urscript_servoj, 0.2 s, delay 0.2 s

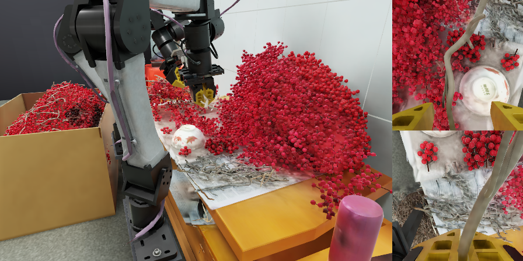R joints 42 78 78 -79 1 -40, 191 -51 188, 14 11 -98, 98 -15 13, 2. L joints 1 60 61 -68 32 67, 216 137 205, 34 -53 -78, -92 -35 -17, 46. Camera -50 -642 368, 32 87 -37, 94 -35 -1
servoj([0.7321, 1.3655, 1.3543, -1.3747, 0.0091, -0.6940]) # right
rq_move(250) # right
servoj([0.0168, 1.0421, 1.0670, -1.1912, 0.5597, 1.1704]) # left
rq_move(130) # left

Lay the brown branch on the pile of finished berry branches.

rq_move(255) # right
servoj([-0.0127, 1.0446, 1.0340, -1.1156, 0.5180, 1.1299]) # left
rq_move(133) # left
